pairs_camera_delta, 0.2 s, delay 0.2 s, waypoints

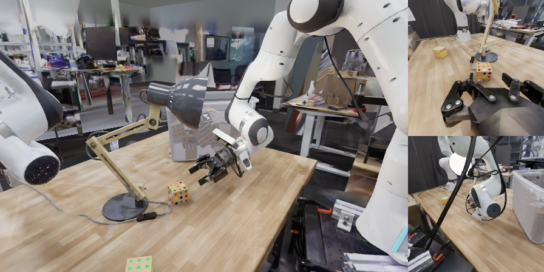R -35 149 823, -84 48 -25, -44 -31 84, 83. Camera 505, 1 -94 -35

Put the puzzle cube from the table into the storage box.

position x=-30 y=+28 z=-5 rotation rx=+0.8 ry=-0.1 rz=-0.5 grip=-1
